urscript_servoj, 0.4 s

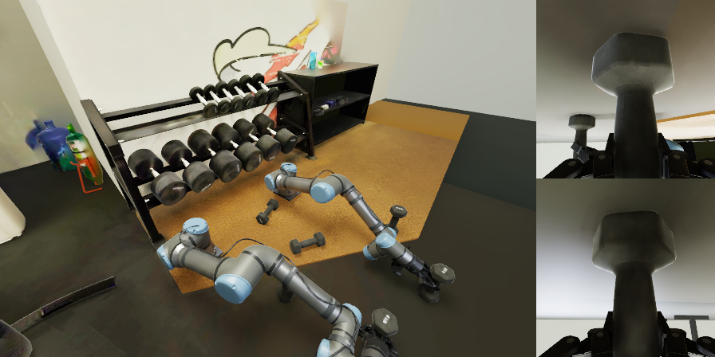R joints -275 -162 -51 3 104 -189, -995 -225 48, -84 -18 -51, 21 -98 0, 40. L joints -261 -162 -37 -64 151 98, -862 150 50, 9 -86 -50, 99 10 1, 39. Camera -804 730 1029, 56 -62 -55, -74 -67 0
servoj([-4.8064, -2.8205, -0.8910, 0.0441, 1.8234, -3.2949]) # right
rq_move(139) # right
servoj([-4.5583, -2.8361, -0.6437, -1.1162, 2.6338, 1.7094]) # left
rq_move(141) # left

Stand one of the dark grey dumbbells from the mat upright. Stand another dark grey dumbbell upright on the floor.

servoj([-4.8059, -2.8268, -0.8803, 0.0676, 1.8204, -3.2847]) # right
rq_move(255) # right
servoj([-4.5567, -2.8409, -0.6364, -1.1059, 2.6425, 1.7115]) # left
rq_move(255) # left
